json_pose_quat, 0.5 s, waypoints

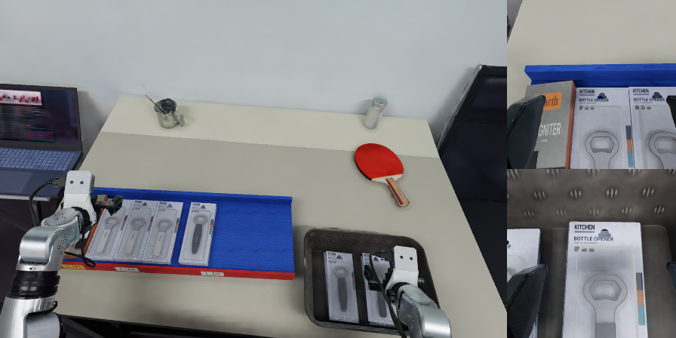R 319 -344 63, 70 -2 -71, -3 -100 0, 78. L 382 338 169, 81 9 -58, 6 -100 -7, 79. Camera 23 -37 774, 63 4 -78, 9 -100 3
{"right": {"position": [0.319, -0.344, 0.063], "rotation": [0.007, 0.926, -0.012, 0.378], "gripper": 0.078}, "left": {"position": [0.382, 0.338, 0.169], "rotation": [0.043, -0.890, -0.010, -0.454], "gripper": 0.079}}

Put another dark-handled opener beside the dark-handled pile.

{"right": {"position": [0.317, -0.344, 0.025], "rotation": [0.010, 0.927, -0.025, 0.374]}, "left": {"gripper": 0.080}}
